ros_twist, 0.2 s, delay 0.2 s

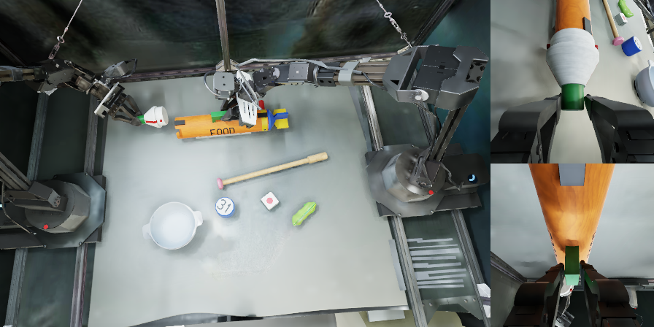R 219 20 88, -1 68 -73, -100 -1 0, 16. L 241 268 57, -43 -72 -55, -80 1 60, 24. Camera -181 -17 835, 32 -1 -95, -9 -100 -1

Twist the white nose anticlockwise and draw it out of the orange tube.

right_twist: {linear: {x: 0.000, y: 0.000, z: 0.000}, angular: {x: 0.00, y: 0.00, z: 0.00}}
right_gripper: {position: 0.000}
left_twist: {linear: {x: 0.088, y: -0.017, z: -0.017}, angular: {x: -0.23, y: -0.67, z: 0.09}}
left_gripper: {position: 0.007}
